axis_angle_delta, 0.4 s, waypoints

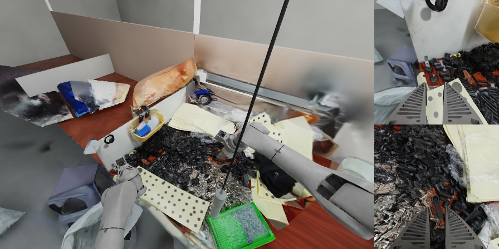R 610 -176 116, 41 12 -90, 74 -62 26, 36. L 492 346 97, 54 42 -73, 61 -79 0, 40. Base. Camera 61 27 826, 75 -1 -66, 0 -100 1

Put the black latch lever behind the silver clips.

right position: -0.2 -0.1 -0.2; rotation: 0.38 0.75 -0.54 0.5; gripper: 3.6
left position: 0.0 0.0 0.0; gripper: 4.1
base: 0.0 0.0 0.0
